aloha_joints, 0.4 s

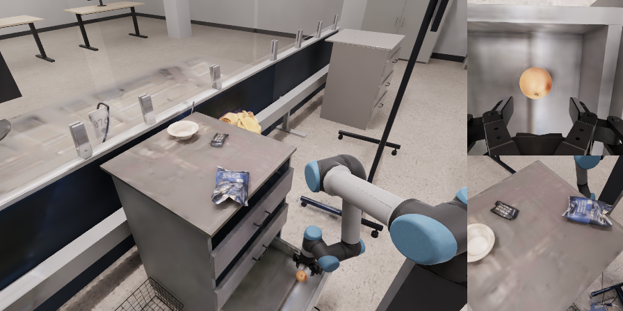R joints -215 18 88 -196 -90 55, 399 -119 216, -1 0 -100, -100 1 1, 66. Camera 204 724 1511, 49 -65 -59, -81 -59 -2
[-3.753, 0.314, 1.534, -3.414, -1.573, 0.967, 0.77]

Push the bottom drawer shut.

[-3.766, 0.247, 1.635, -3.452, -1.573, 0.955, 0.78]
